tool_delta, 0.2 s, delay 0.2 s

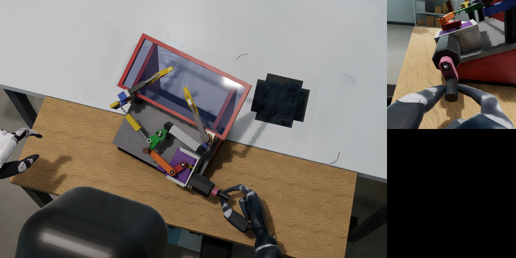R 71 1256 395, -83 26 49, 48 -12 87, 14, tips 1 94 167, 1 132 180, -12 97 120, -32 101 120, -51 103 119. L -346 1101 457, 64 69 34, 18 -57 80, 38, tips -13 106 157, -14 165 162, 5 116 106, 20 117 104, 41 119 105. Camera 1315, 0 91 41, 100 0 0

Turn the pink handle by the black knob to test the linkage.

R514514496499500498486t500499500i500500500 L498502500499500500502t500501500m500500500
